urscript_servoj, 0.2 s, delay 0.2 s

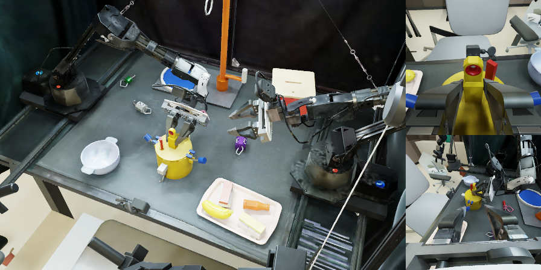R joints 14 -49 69 -85 -1 84, -81 -184 216, -25 90 -36, 96 27 1, 45. L joints 9 41 -13 -64 90 120, -125 -16 122, -92 8 -38, 9 100 0, 24. Camera -772 -386 948, 62 26 -74, 39 -92 0
servoj([0.2517, -0.8554, 1.2086, -1.4781, -0.0093, 1.4724]) # right
rq_move(70) # right
servoj([0.1558, 0.7210, -0.2342, -1.1169, 1.5683, 2.0925]) # left
rq_move(158) # left

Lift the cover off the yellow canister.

servoj([0.0881, -0.7958, 1.2114, -1.3572, -0.2293, 1.2656]) # right
rq_move(65) # right
servoj([0.1620, 0.6665, -0.2408, -1.1205, 1.5900, 2.0326]) # left
rq_move(255) # left
